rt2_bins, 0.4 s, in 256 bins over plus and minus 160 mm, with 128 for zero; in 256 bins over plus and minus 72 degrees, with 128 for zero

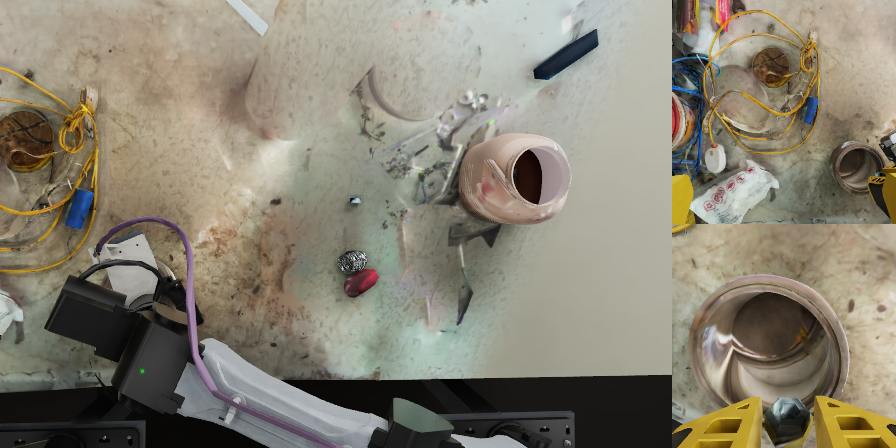R 214 183 73, 10 24 -96, 41 -89 -18, 22. L 282 347 308, 48 -2 -88, -3 -100 1, 93. Camera 299 6 860, 2 -8 -100, 0 -100 8

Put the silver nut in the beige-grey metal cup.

0 128 129 128 128 128 128 255 128 128 128 128 128 128 0
